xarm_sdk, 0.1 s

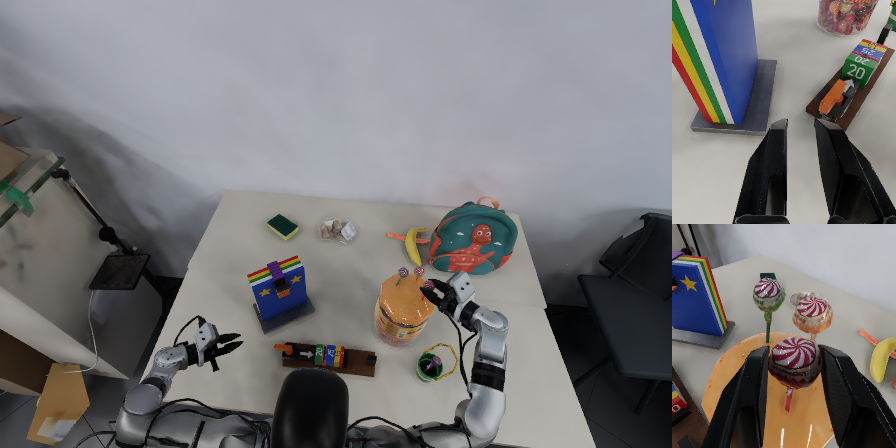R 368 -249 286, 68 68 -27, 70 -71 -1, 27. L 250 228 127, 52 -78 -36, -83 -56 3, 15. Camera -78 -38 1030, 64 3 -77, 8 -100 3
right.set_servo_cartesian([368.4, -248.7, 286.3, -178.3, -74.0, 43.2])
right.set_gripper_position(280)
left.set_servo_cartesian([250.0, 228.3, 127.5, 175.4, -69.1, -51.3])
left.set_gripper_position(152)

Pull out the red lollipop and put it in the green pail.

right.set_servo_cartesian([368.4, -248.7, 286.3, -178.4, -74.1, 43.3])
right.set_gripper_position(226)
left.set_servo_cartesian([250.0, 228.2, 127.5, 175.3, -69.1, -51.3])
left.set_gripper_position(156)
